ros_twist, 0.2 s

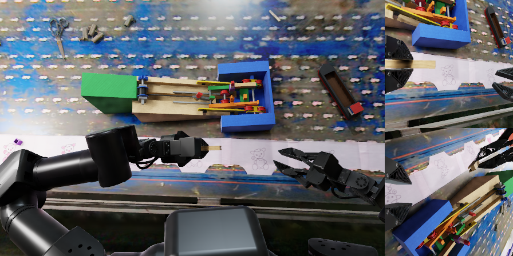R 277 -217 206, 39 65 -66, 87 -49 3, 29. L 307 22 211, 15 -59 -80, -99 -4 -15, 13. Camera 153 -7 1102, 24 7 -97, 1 -100 -7

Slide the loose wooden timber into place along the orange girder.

right_twist: {linear: {x: 0.049, y: 0.271, z: 0.030}, angular: {x: 0.02, y: -0.19, z: 1.08}}
right_gripper: {position: 0.030}
left_twist: {linear: {x: -0.002, y: -0.001, z: 0.001}, angular: {x: 0.00, y: 0.00, z: 0.00}}
left_gripper: {position: 0.000}
